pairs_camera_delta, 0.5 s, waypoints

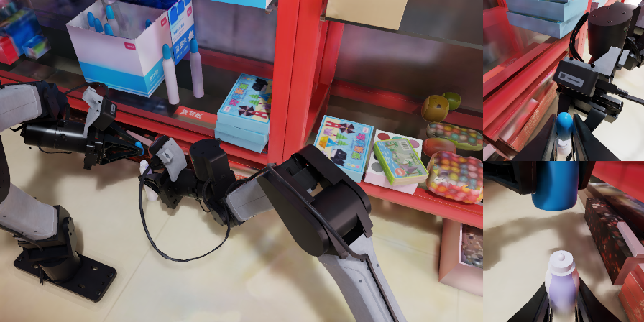R -202 31 865, -89 -13 43, 40 -67 62, 22. L -210 -27 800, 93 16 33, 12 72 -68, 16. Camera 736, 0 -68 -74

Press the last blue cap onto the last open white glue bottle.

R: position x=+1 y=+3 z=+3 rotation rx=-0.6 ry=+0.5 rz=-0.5 grip=-22 | L: position x=+0 y=+11 z=+12 rotation rx=-0.1 ry=-0.4 rz=+0.4 grip=-16
